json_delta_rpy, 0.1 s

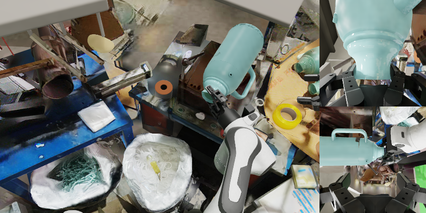R 537 -339 506, 30 80 -52, -94 35 0, 85. L 590 -78 343, 81 58 -7, -2 -9 -100, 57. Camera 20 24 1147, 52 8 -85, 14 -99 0

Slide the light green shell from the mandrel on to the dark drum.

{"left": {"position": {"x": 2.5, "y": -2.0, "z": -0.6}, "grip": 0.19}}
